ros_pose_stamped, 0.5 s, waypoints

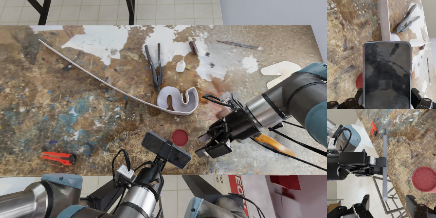R 288 -158 233, -41 64 -65, 60 -35 -72, 64. L 277 -50 172, 60 -35 -72, 62 -36 70, 77. Camera 294 -38 682, 25 -1 -97, -1 -100 1
right_pose: {position: {x: 0.2885, y: -0.1576, z: 0.2325}, orientation: {x: -0.820, y: -0.393, z: 0.052, w: 0.413}}
right_gripper: {position: 0.0643}
left_pose: {position: {x: 0.2770, y: -0.0501, z: 0.1724}, orientation: {x: 0.804, y: 0.461, z: 0.187, w: 0.326}}
left_gripper: {position: 0.0774}

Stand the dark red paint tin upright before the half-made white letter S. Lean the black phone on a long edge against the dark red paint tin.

right_pose: {position: {x: 0.2806, y: -0.1455, z: 0.2205}, orientation: {x: -0.820, y: -0.390, z: 0.052, w: 0.416}}
right_gripper: {position: 0.0340}
left_pose: {position: {x: 0.2849, y: -0.0622, z: 0.1844}, orientation: {x: 0.804, y: 0.461, z: 0.186, w: 0.326}}
left_gripper: {position: 0.0552}
